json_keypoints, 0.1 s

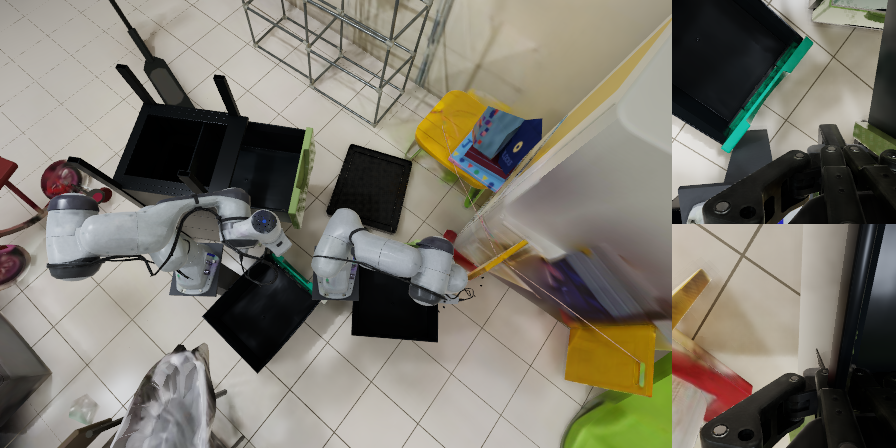R -20 -789 252, 20 0 -98, 5 100 1, 5. L 33 -56 716, 11 13 -98, 99 -3 11, 0. Camera -313 -311 1944, 32 1 -95, 3 -100 0
{"right": {"points": [-44.2, -788.8, 369.4, -21.1, -801.5, 251.7, -19.8, -776.1, 251.9]}, "left": {"points": [19.3, -71.7, 834.0, 42.6, -55.9, 717.0, 22.8, -55.4, 714.8]}}

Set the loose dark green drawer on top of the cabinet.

{"right": {"points": [4.4, -792.1, 382.5, 27.5, -803.4, 264.8, 27.5, -783.3, 264.6]}, "left": {"points": [-15.0, -54.9, 804.1, 10.7, -41.0, 687.3, -9.1, -41.4, 684.6]}}
